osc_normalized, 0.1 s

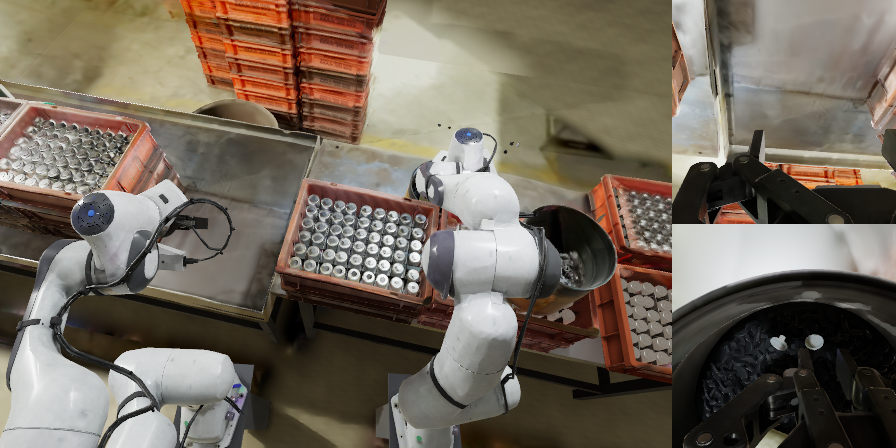R 613 -414 155, 7 -19 -98, -99 -16 -4, 24. L 347 352 388, 46 -1 -89, 1 100 -1, 88. Camera -84 -37 1192, 49 1 -87, 6 -100 1

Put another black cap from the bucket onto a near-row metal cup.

[-0.004, -0.003, -0.013, 0.000, 0.000, 0.000, 0.47, 0.000, 0.000, 0.000, 0.000, 0.000, 0.000, -1.00]
